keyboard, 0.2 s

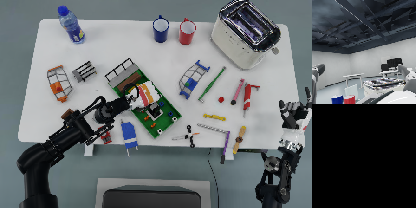R 467 766 262, -32 -52 80, 88 15 45, 105, tips -6 68 201, -8 195 210, -16 119 145, -37 123 145, -55 128 144. L -23 931 289, 7 100 6, 81 -9 58, 31, tips -16 118 185, -11 178 185, 1 134 131, 21 141 129, 39 150 128. Camera 1023, 0 96 29, 100 0 0

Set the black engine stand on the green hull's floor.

R> x1 L> f1 s1 z8
